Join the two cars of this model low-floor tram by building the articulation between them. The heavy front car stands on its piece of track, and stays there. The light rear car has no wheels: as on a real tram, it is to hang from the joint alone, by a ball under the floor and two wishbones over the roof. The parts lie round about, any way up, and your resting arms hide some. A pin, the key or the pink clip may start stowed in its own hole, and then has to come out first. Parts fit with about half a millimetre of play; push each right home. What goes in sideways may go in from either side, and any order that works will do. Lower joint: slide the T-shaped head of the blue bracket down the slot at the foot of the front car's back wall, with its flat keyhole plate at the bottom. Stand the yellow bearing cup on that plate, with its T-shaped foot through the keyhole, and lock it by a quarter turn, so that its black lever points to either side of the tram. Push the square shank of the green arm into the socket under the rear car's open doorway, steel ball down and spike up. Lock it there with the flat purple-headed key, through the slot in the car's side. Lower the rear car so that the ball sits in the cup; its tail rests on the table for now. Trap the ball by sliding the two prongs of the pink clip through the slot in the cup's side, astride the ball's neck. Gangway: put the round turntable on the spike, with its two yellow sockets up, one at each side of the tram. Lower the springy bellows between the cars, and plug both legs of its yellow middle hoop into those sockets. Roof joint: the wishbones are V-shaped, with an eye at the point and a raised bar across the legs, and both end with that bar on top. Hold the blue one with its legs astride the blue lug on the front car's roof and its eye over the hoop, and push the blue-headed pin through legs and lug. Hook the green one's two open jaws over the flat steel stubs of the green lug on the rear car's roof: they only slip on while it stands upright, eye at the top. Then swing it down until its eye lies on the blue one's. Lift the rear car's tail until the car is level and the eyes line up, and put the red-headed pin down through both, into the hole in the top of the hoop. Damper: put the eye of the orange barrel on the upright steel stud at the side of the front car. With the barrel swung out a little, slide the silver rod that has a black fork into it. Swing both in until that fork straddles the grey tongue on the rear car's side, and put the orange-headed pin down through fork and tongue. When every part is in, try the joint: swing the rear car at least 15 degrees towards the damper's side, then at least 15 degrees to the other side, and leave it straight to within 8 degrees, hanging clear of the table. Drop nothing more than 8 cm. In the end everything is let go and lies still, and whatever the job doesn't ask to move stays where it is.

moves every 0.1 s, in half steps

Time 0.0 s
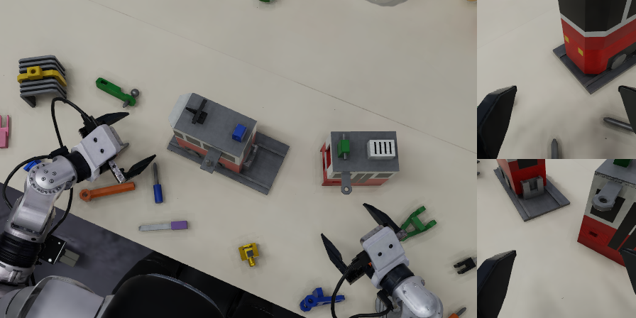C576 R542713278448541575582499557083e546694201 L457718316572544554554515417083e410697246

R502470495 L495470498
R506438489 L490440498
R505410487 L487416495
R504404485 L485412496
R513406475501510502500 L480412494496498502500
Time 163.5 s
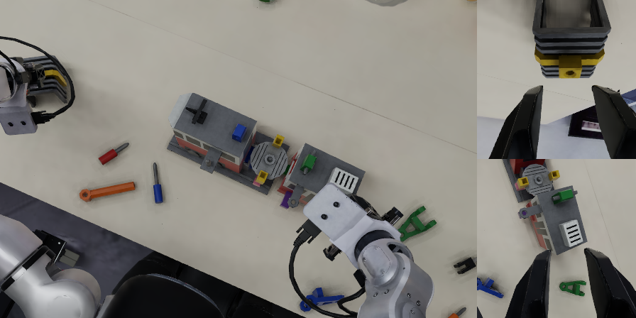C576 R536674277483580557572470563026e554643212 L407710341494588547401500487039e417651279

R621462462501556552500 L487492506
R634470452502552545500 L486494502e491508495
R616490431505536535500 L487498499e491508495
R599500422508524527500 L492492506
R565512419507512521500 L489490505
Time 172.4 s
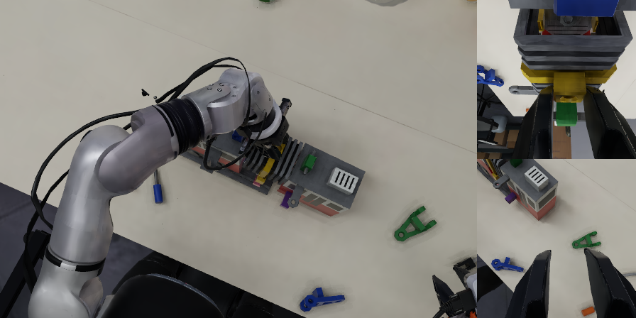C576 R565673255476570568594500533026e547649190 L515700304535592483541501591022e464641285

L506492499
L504492500
L503494501
hold
hold
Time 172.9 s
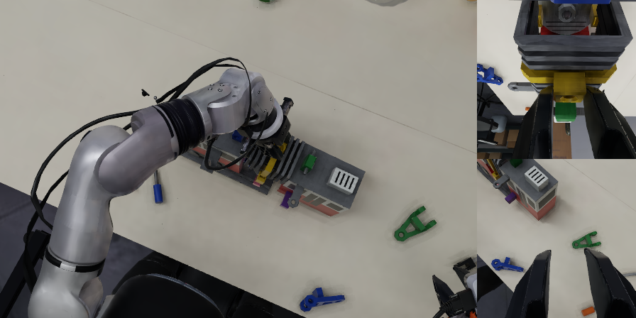C576 R565673255476570568594500533026e547649190 L516699304536592484541500591022e464641285

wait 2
L500502500
L500506500
L500508500
L497510499
L497514497
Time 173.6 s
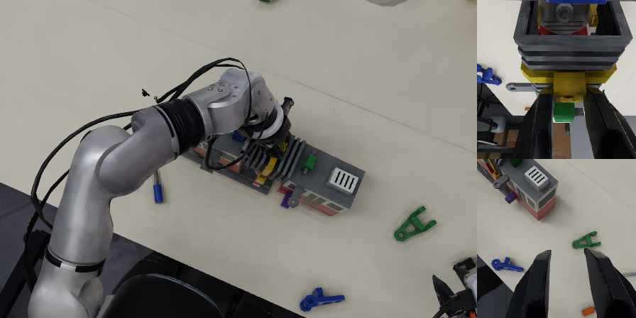C576 R565673255476570568594500533026e547649190 L516699304536592485541499591022e464641285

L497516497
L496516500
L496516500
L496516500
L496516500
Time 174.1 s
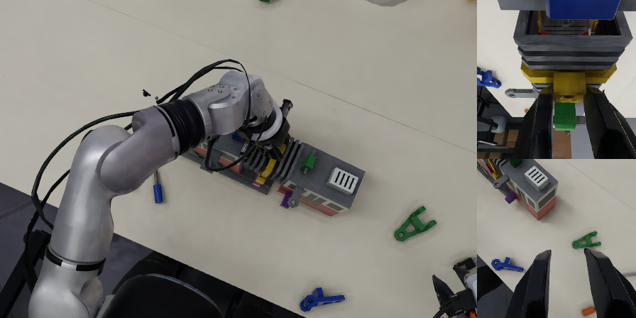C576 R565673255476570568594500533026e547649190 L516701304536592484541500591022e464642285

L496516500
L496518500
L497516499
L497508499
L497506499
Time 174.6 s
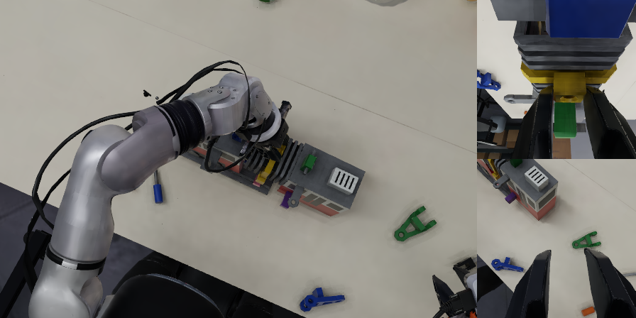C576 R565673255476570568594500533026e547649190 L516703305536592484541500591022e464643286

L497506499
L497506499
L497506499
L497504499
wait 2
R501502508496500486500 L500500500500500500514
R502506514494500472500 L500500500500500500514
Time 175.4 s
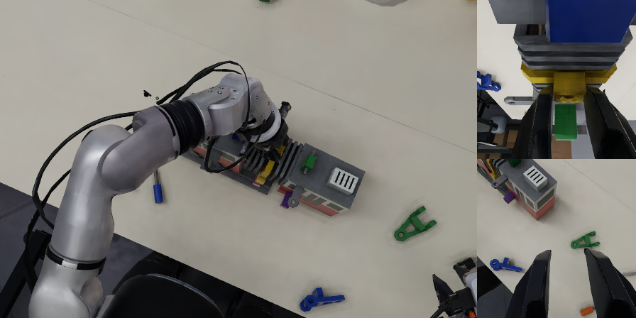C576 R566673256479571567594497533026e547649191 L515704304536592484541500591028e464643286

R502508523492496451500 L500500500500500500512
R500510530490490439500
R494508536491480430500 L495484504
R489508535493472424500 L490470507
R484506533496462425500 L486458508
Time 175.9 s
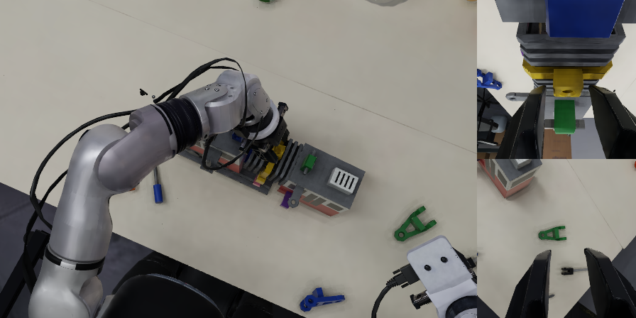C576 R564675263505579562579459546026e548648192 L515701305536592484541500591034e463642286

R477506532499454428500 L484458509
R472504530502444436500 L491464504496494495500
R466506528503436442500 L499466503491488489500
R464510522504432450500 L516458502483476477500
R461512520504428455500 L530448498478470466500
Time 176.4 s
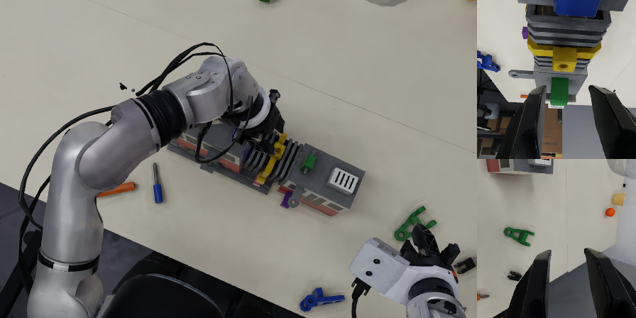C576 R556676269509573567528433569026e548648192 L514693306545588482532502595034e458639286

R460516513503424462500 L536432506474458455500
R460520509501422467500 L537420510471452449500
R462524504499420472500 L531412521470446447500
R461528502498420477500 L527408527472446447500
R462532497496420480500 L514402542473442449500
